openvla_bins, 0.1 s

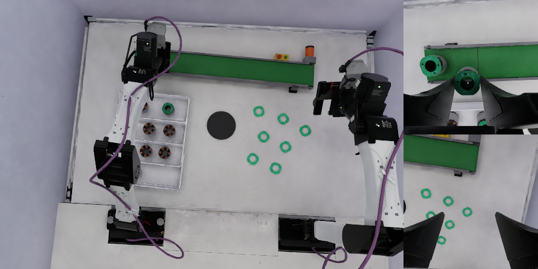R 398 -105 881, -1 -50 87, 100 -4 -1, 93. L -149 -262 1002, 10 -57 82, 99 14 -2, 44. Camera 1064, 0 -15 -99

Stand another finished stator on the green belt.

128 128 128 128 128 128 255 129 121 130 128 127 128 0
